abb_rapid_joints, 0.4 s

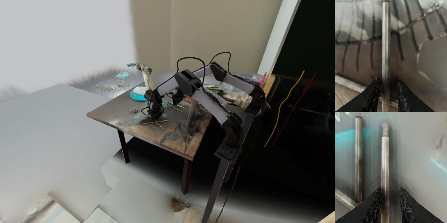R joints 17 161 129 -39 4 21, 565 -66 15, 33 3 -94, -8 -99 -6, 25. L joints 0 152 113 -37 1 13, 542 222 15, 24 -2 -97, -24 -97 -4, 24. Camera -78 815 645, 53 -64 -55, -77 -64 0
T_ROB_R: MoveAbsJ [17.3,161.2,129.4,-39.2,3.6,21.4], vmax, fine, tool0;
T_ROB_R: g_MoveTo 25.3;
T_ROB_L: MoveAbsJ [-0.4,152.4,113.2,-36.5,1.0,13.3], vmax, fine, tool0;
T_ROB_L: g_MoveTo 23.9;

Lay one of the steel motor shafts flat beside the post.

T_ROB_R: MoveAbsJ [17.4,162.1,129.9,-39.6,3.1,21.1], vmax, fine, tool0;
T_ROB_R: g_MoveTo 0.0;
T_ROB_L: MoveAbsJ [-0.4,152.6,112.5,-35.4,0.9,13.0], vmax, fine, tool0;
T_ROB_L: g_MoveTo 23.6;
